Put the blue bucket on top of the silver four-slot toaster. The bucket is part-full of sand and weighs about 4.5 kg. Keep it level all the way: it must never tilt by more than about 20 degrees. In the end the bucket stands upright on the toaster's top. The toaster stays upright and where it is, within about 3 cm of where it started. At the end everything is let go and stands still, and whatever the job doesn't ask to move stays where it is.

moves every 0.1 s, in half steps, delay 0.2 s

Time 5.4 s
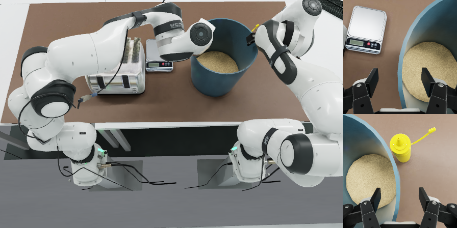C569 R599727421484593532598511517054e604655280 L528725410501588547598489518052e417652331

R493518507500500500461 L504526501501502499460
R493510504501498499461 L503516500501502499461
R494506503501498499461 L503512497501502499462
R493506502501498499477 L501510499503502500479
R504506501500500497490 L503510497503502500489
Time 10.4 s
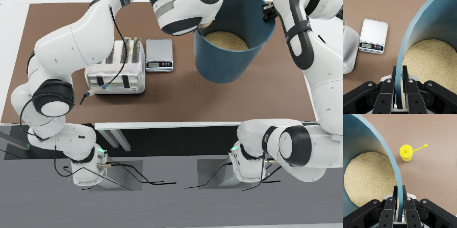C569 R597685418484595527598511519011e603653285 L528685406501590545598490518011e420653332

R502476530509506503490 L503474528506502497490
R502486521506504503490 L503482517
R500496508 L502490504
L501496493
R500504497 L501496490
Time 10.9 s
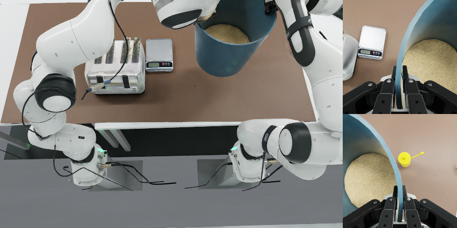C569 R597680423485593532598510517011e603652287 L528681412502588547598489516011e420654335

R500504497 L500496489
R498504496 L498496490
R498504496 L500496492
R498504496 L500496492
R498504496 L500496492
R498504496 L500496492
R498504496 L500496492
R498504496 L500496492
R491504497 L491496492
R484504496 L486496492
R469504495 L469496492
R452504495 L452496493
R429504493 L429498493
R412504493 L411498495
R397504492501502501490 L395498497508498500490
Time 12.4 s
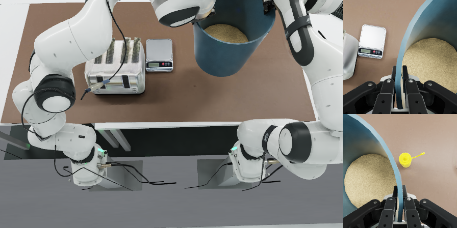C569 R594680423485594532598510517011e603652287 L525681411504590544598489515011e419653330

R387504494 L385498498511496500490
R405504495 L404496502513496498490
R404504494 L401496505513496498490
R402506492500502506490 L400500509510498498490
R418506493 L417504512507498496490
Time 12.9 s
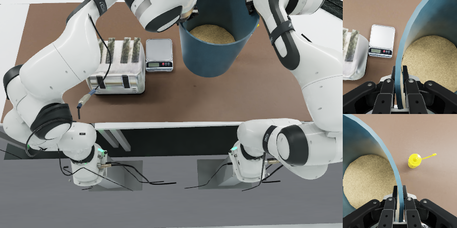C569 R579680423487594533598509515012e602652287 L510680409502590544599491514012e415649311

R412508493 L407506513506498494490
R404506494 L401506513504498493490
R415504496 L413506513504498493490
R407502496 L404504513505498491490
R399500495500498503490 L397504512505498491490
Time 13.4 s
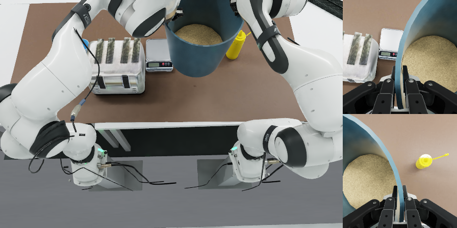C569 R564681422487593533599510513012e600652288 L495680410501589545599493512012e412650297

R414500495 L411504512505498491490
R407500494 L404504511504498490490
R401500494500498503490 L400504509504498490490
R418500493 L417506509504498490490
R415500493 L414506509504496490490
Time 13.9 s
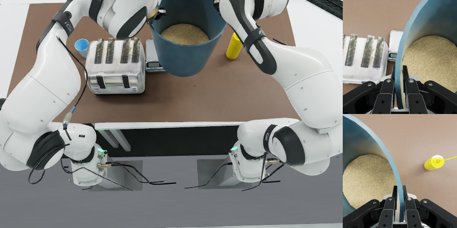C569 R551681422487593533599510512012e598651290 L482680410501589545599493511012e409651290

R421500493499498501490 L420506509504496487490
R425500492 L425508509504498487490
R432500493 L431508509504498487490
R442498494 L441508510504498487490
R453496494 L452506510505496486490
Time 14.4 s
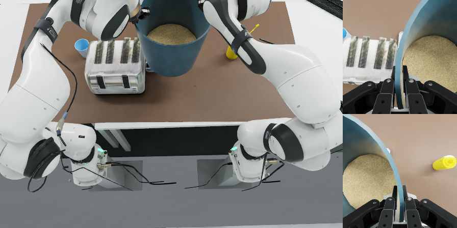C569 R537682421486593533599511511012e596650294 L468680410500589545599495510012e405653283

R462496494 L462506511505496486490
R470496494 L471508511505498486490
R473496494 L473508510505498486490
R476494493 L473508510505498486490
R476494493 L473508510504498487490
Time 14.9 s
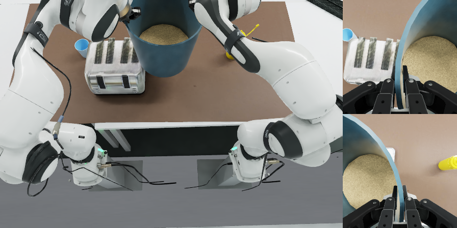C569 R532682421485593533599512511012e595649296 L462680410500589545599495510012e404654281

R474494495 L473508510503498486490
R480494495 L479508510503498486490
R486494495 L485508510503496486490
R491494495 L489508509504496484490
R493494493 L492510509504496484490
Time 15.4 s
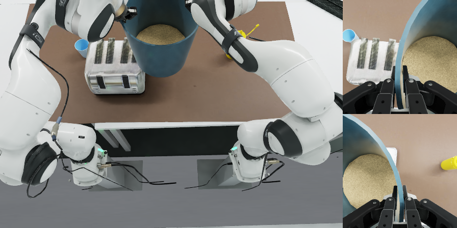C569 R529682421485593532599512511012e595649297 L459680411500589545599495510012e403655280

R494496494 L493510507504496484490
R494496494 L495510509503496486490
R497498494 L495508509504496487490
R498500496 L499504507503498491490
R501502496 L500500506503498494490
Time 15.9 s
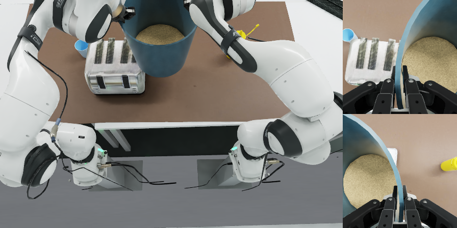C569 R528681421486593533599511512011e595649298 L458681411503589546599491510012e403655278

R501504496 L502494504
R503504497 L503492503
R503504497 L503492503
R503504497 L503492503
R503504497 L503492503
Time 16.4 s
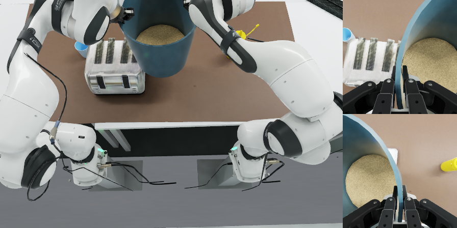C569 R528681420486593533599511512011e595649298 L458682411505588546599489510011e402656277

R503504497 L503492503
R503504497 L503492503
R503504497 L503492503
R501504499 L503492503
L503492503
L503492503
R496502499499502501490 L496490504
R489500497 L489490503
R474498498 L475486503
R459494499 L460484504
R439492500 L439484503
R422492500500502500490 L424484502500502500490
R408494503 L408490498
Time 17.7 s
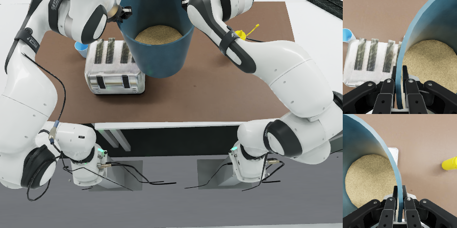C569 R524680419486593533599511511011e594649299 L455680412506588547599488511011e402656276

R398496505 L401494496
R422498509 L425498495
R424500510500498497490 L426500493
R422498512 L425502495499502501490
R439496511 L442504494
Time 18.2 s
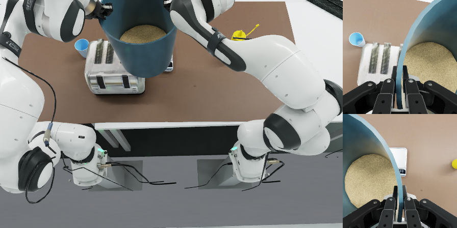C569 R508680418485593533599513509011e591648306 L438678413507588548599487510012e399658273

R431496511500500497490 L433504494
R422498512 L425502495
R438498513 L439502494499502504490
R428498511 L429502493
R421498513500500497490 L423502493499502504490
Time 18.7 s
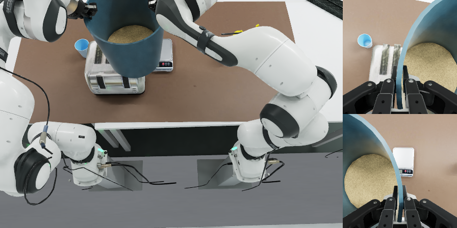C569 R495680417486593533599512508011e588648316 L425679414508588547599486509012e397659271

R438498513 L440500493
R434502511 L435502493497502506490
R432504513 L433504492497502506490
R451504511 L452506490497502506490
R452508510 L452508490497502506490
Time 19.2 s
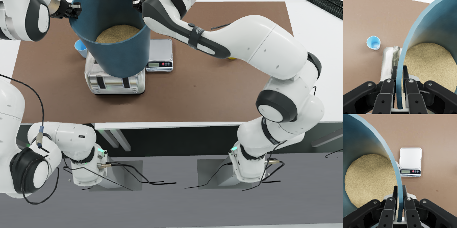C569 R482680418486593533599512507011e585649328 L412679415509588548599486508012e396660270

R455510509 L456512488497502506490
R468506508503498497490 L467510488
R472510506 L473512488
R475510506504498496490 L476514488
R483508506506500494490 L484512488
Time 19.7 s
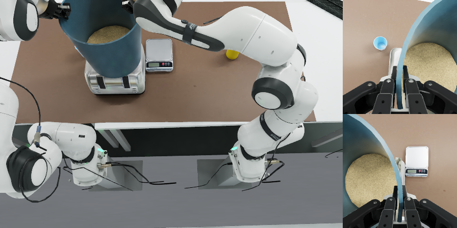C569 R474682418485594532599513506011e582652337 L404681415508588547599486508012e395660269

R489510506506500494490 L488516489
R493512504506498494490 L493516487
R496510504504498496490 L497514486
R499512504506498494490 L500516486
R500514503507498496490 L501516487
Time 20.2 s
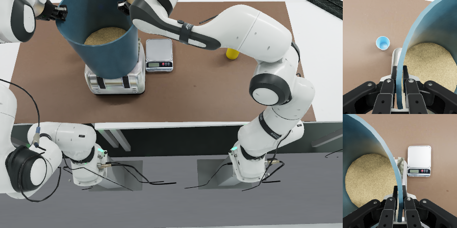C569 R471685418486594531599513506011e580653340 L401684415509588547599486508012e395660269

R500516503507498496490 L501518487500504506490
R501518501507498496490 L501520487500504506490
R501514501508498497490 L503516486500504506490
R503512503508498497490 L503512486500502506490
R503512503508498497490 L504512484497502506490
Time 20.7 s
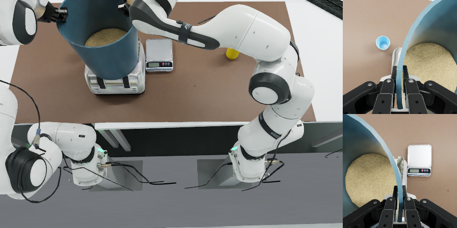C569 R470686418486594530599513506011e580653341 L401685415509588548599486507012e395661268

R503512503508498497490 L504512484497502506490
R503512503507498496490 L504512484497502506490
R503512503507498496490 L504512484497502506490
R504512501507498496490 L503512486497502506490
R504512501507498496490 L504512487496502504490
R507512501504500496490 L507514490496502504490
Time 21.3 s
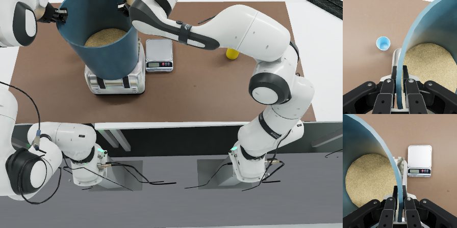C569 R470686419486594532599513506011e580653340 L400685415508587548599487507012e394661267

R508512500 L508514491
R508512500 L508514494
R508512500 L508514494
R508512500 L510514496
R510512498 L510514496
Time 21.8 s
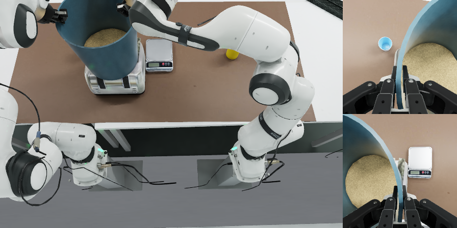C569 R470686419486593533599512507011e580653340 L400685414506587549599489507012e394662266

R510512498 L510514496
R510512498 L510514496494502497490
R510512498 L510514496494502497490
R510512498 L510514496494502497490
R510512498 L510514496494502497490
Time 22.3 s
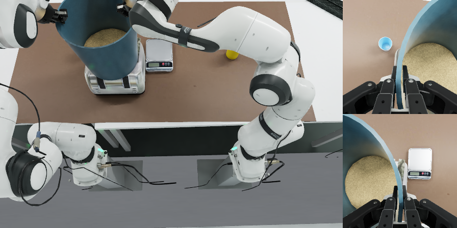C569 R470686419486593534599512507011e581653339 L400685414506587549599489507012e394662266

R510522498 L510522496494502497490
R510532498 L510528496494502497490
R510532498 L508528494
R508530497 L508528494
R508530497 L508528494494502497490
R508530497496502496490 L508528494494502497490
R508530497496502496540 L508528494494502497538
R508530497494500497540 L508528494494502497538
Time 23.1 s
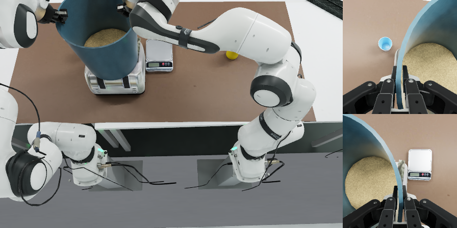C569 R470686419486592536599512507011e581652338 L400685414506587549599489507012e394662266

R508530497494500497540 L508528494494502497539
R501524493494498497529 L505544491490500499528
R491510486496496502517 L494562497484498499514
R485498483497496503500 L492566503484496499500
R484492485497496503500 L492550506487496499500
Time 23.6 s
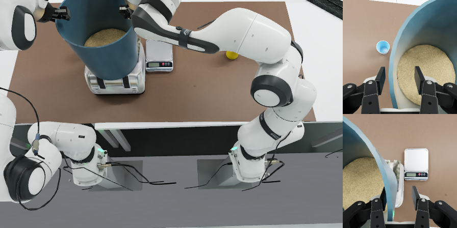C569 R473691421489593535599510505051e582652338 L402682413508585552599488504050e393663265

R487492485 L492528509492496500500
R488494489 L493508510
R493496493 L496496507
R496498499 L497490506
L500486503
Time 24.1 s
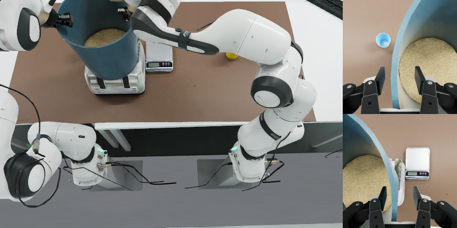C569 R471690418488593535599511506051e581652338 L401690413508588546599489506050e393662266

L501488501
R501480499 L501474496
R503462494 L501462490
R507432481 L498436473
R508412472 L493414458
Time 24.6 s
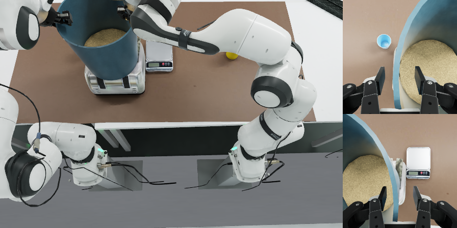C569 R471688418487593534599511506051e581652337 L401687413507588547599489506050e394662266

R509402467 L492402448
R511400469 L492398442
R508420477 L493418449
R505442491 L495436456
R499472507 L497466469
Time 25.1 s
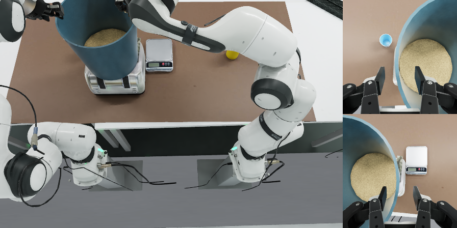C569 R474668409487593534599512506051e580652337 L400668405507588547599489507050e394662266

R496494518 L498486479
R495508526 L498500487
R495510526 L498504487
R496508524 L497504489
R498506523 L498504490
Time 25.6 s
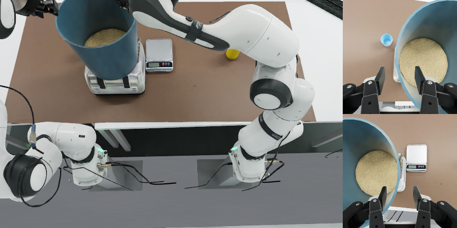C569 R474665408486594532599513506051e579653337 L400665404507588547599489507050e394662266

R498506517 L498502490
R497504511 L500502492
R499500504 L500502494
L500504497
R501496496 L500506500
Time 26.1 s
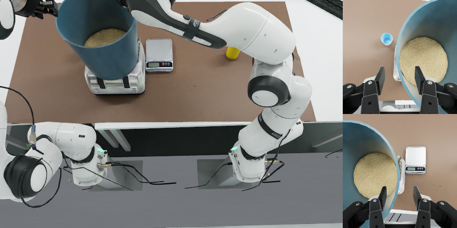C569 R474667411488593533599511506051e578654339 L400665402507588547599489507050e394662266

R501498496 L500508500
L499506501
hold
R504500501
R504500501
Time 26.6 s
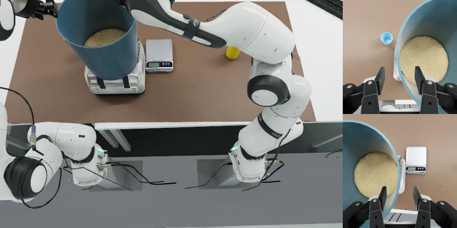C569 R473666411487593533599511507051e577654340 L400666402507588546599489507050e394663265

R504500501
hold
hold
hold
hold
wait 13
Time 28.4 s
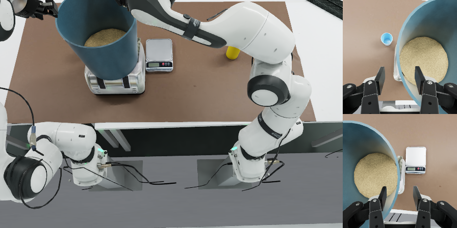C569 R474666411487593533599511507051e577654340 L399666402507588547599489506050e394663265

hold
hold
hold
hold
hold
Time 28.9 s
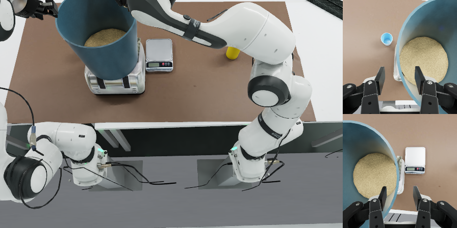C569 R474666411488593534599510507051e578654339 L399666402507588547599489506050e394663265

done
